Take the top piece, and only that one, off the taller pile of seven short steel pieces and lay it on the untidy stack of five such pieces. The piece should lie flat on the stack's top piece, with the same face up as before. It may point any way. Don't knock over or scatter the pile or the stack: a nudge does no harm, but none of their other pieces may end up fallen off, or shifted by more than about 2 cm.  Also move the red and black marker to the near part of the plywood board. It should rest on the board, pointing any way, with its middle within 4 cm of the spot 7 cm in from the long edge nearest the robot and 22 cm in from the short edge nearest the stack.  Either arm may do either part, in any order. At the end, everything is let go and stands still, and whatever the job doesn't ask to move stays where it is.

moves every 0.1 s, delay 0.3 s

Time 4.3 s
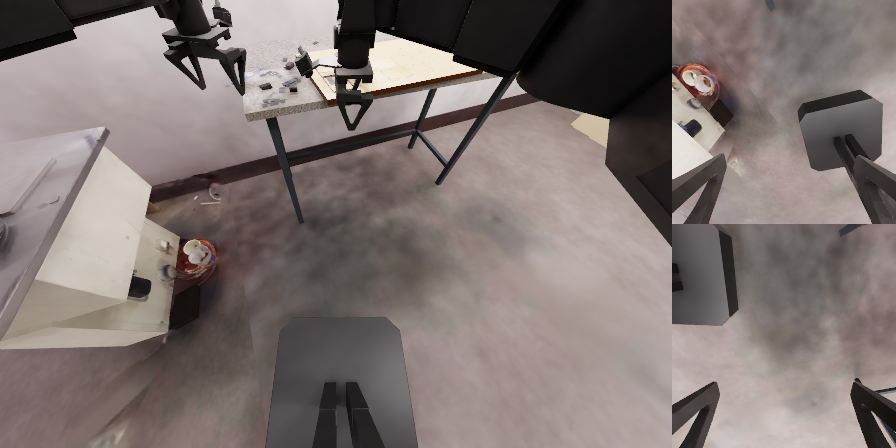C560 R507563359501600500495500600099e566506313 L434556371500600500597500475099e408498296

B520504497
B520504498
B520505498
B520505497
B521505497
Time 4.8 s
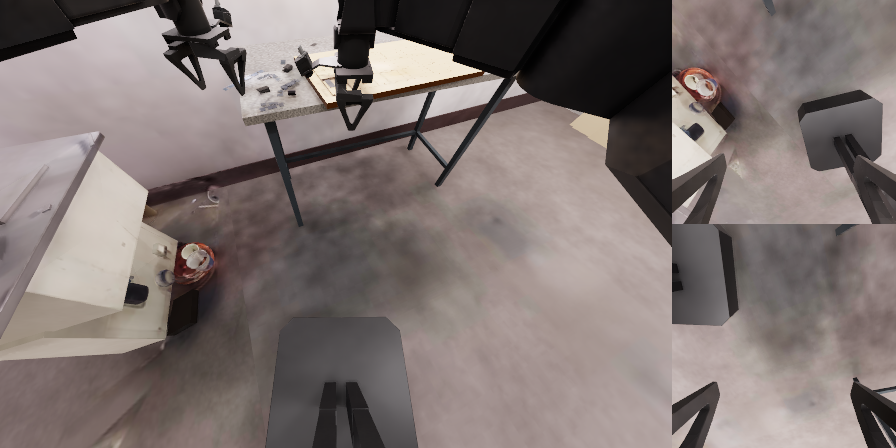C560 R507563359501600500495500600099e566506313 L434556371500600500597500475099e408498296

B521504497
B521504497
B521504497
B520504498
B520505498
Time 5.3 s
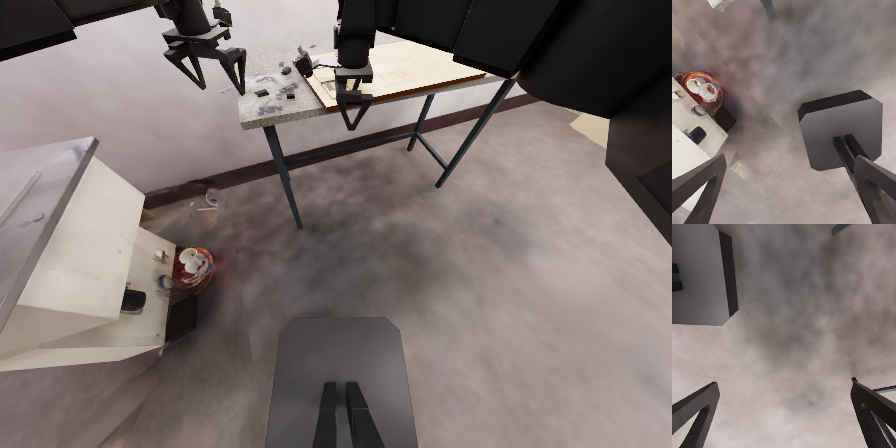C560 R507563359501600500495500600099e566506313 L434556371500600500597500475099e408498296

B520505497
B520505497
B520504497
B520504497
B520504498
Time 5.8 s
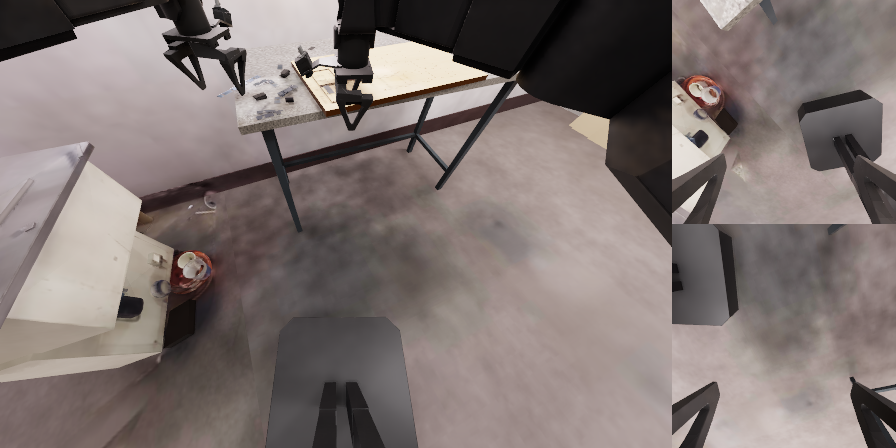C560 R507563359501600500495500600099e566506313 L434556371500600500597500475099e408498296

B521504497
B521505497
B521505497
B521505497
B520505498
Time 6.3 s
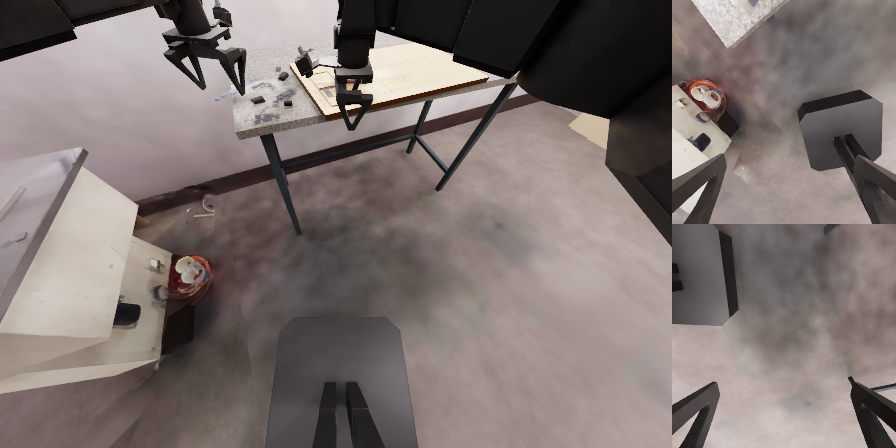C560 R507563359500600500495500600099e566506313 L434556371500600500597500475099e408498296

B520504498
B520504497
B520504497
B520504497
B520504497
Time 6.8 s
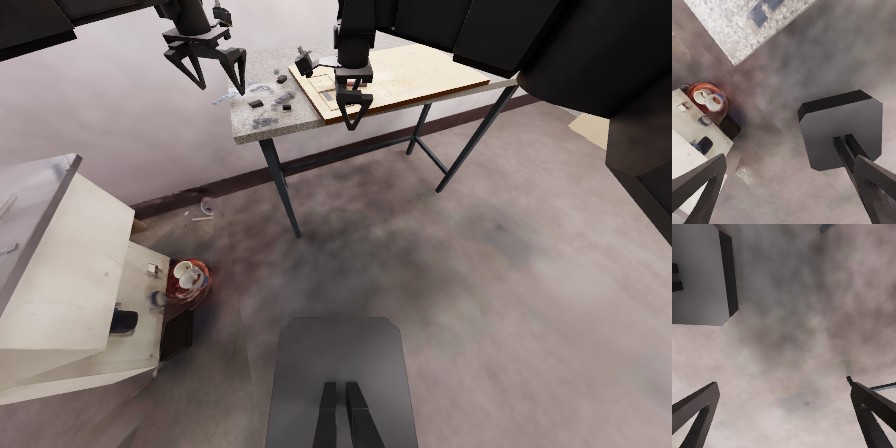C560 R507563359501600500495500600099e566506313 L434556371500600500597500475099e408498296

B520505497
B520505498
B521505498
B521505498
B521504497
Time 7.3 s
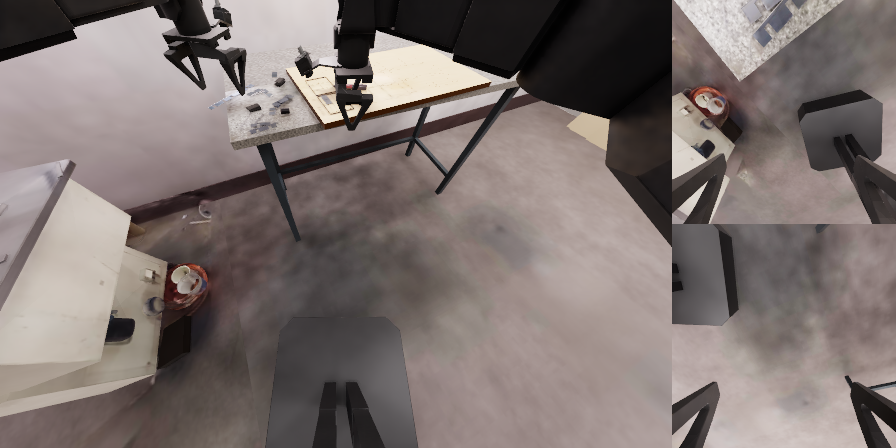C560 R507563359501600500495500600099e566506313 L434556371500600500597500475099e408498296

B521504497
B520504497
B520504497
B520505497
B520505498
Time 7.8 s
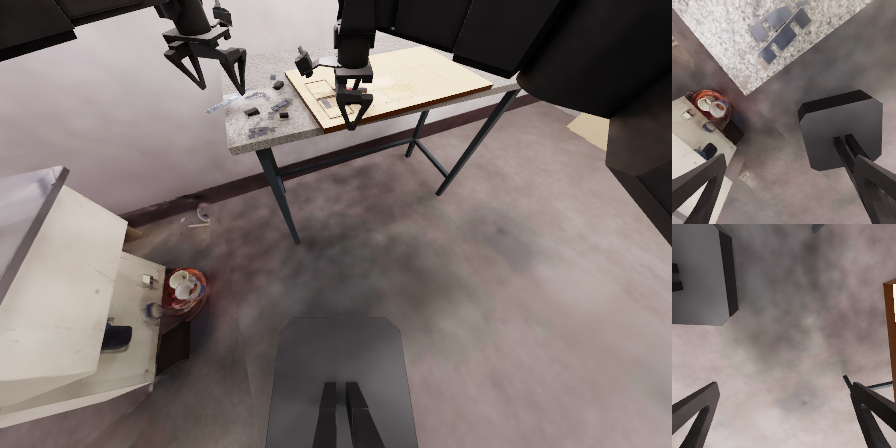C560 R507563359501600500495500600099e566506313 L434556371500600500597500475099e408498296

B520505497
B520504497
B520504497
B520504497
B521504497
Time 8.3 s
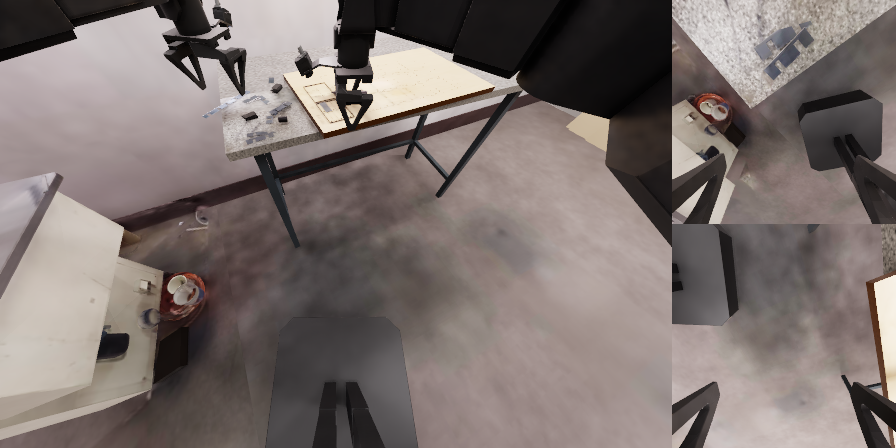C560 R507563359501600500495500600099e566506313 L434556371500600500597500475099e408498296

B521505497
B521505498
B521505498
B520505497
B520504497
